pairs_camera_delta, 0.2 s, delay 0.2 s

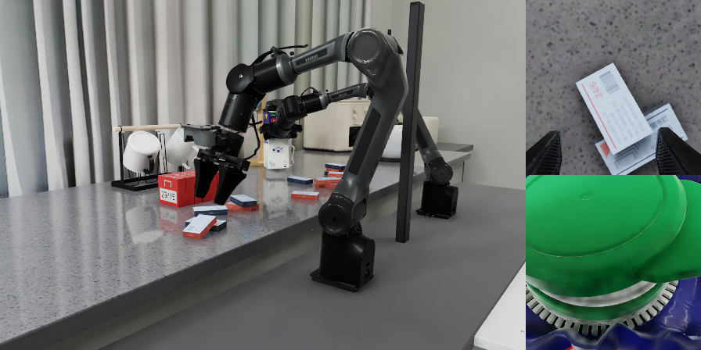R 44 -134 1518, -23 28 93, 96 -6 26, 66. L -101 36 844, -30 95 -4, -65 -18 74, 61. Camera 261, 1 -98 -17

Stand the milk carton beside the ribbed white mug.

R: position x=+1 y=+27 z=+4 rotation rx=-0.2 ry=+0.0 rz=-0.2 grip=-12 | L: position x=-14 y=+23 z=+1 rotation rx=+2.8 ry=-16.8 rz=-7.1 grip=-1
